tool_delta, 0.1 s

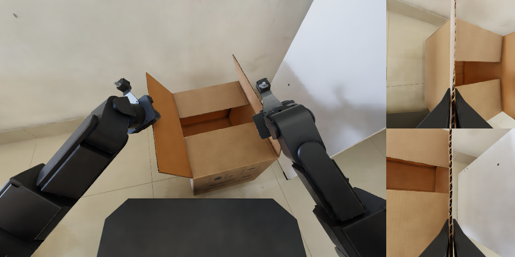R 220 423 282, 16 78 60, 90 -36 24, 4. L -111 438 298, 38 77 51, 81 -54 22, 5. Base. Camera 863, 0 87 50, 100 0 0

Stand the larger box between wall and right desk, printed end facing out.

R500500500500500500496 L500500500500500500496 B502499489
